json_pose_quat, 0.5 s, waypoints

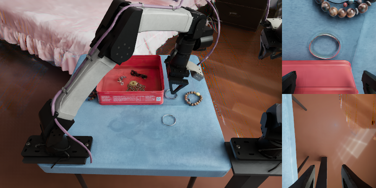R 243 -345 193, 32 0 -95, -1 -100 0, 32. L 251 -50 66, -2 16 -99, -100 -3 2, 79. Camera -314 47 557, 72 3 -70, 2 -100 -1
{"right": {"position": [0.243, -0.345, 0.193], "rotation": [0.001, -0.987, 0.003, -0.164], "gripper": 0.032}, "left": {"position": [0.251, -0.050, 0.066], "rotation": [0.049, -0.716, 0.693, 0.063], "gripper": 0.079}}

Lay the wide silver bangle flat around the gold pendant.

{"right": {"position": [0.243, -0.346, 0.193], "rotation": [-0.001, -0.987, 0.002, -0.163], "gripper": 0.033}, "left": {"position": [0.257, -0.055, 0.048], "rotation": [0.049, -0.703, 0.708, 0.051], "gripper": 0.078}}
